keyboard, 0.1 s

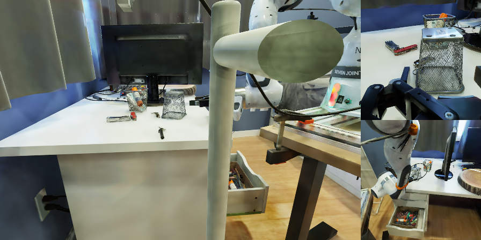R 51 173 803, -94 13 31, 31 3 95, 88. Camera 250, 0 31 95, 100 0 0

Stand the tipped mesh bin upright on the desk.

> x1
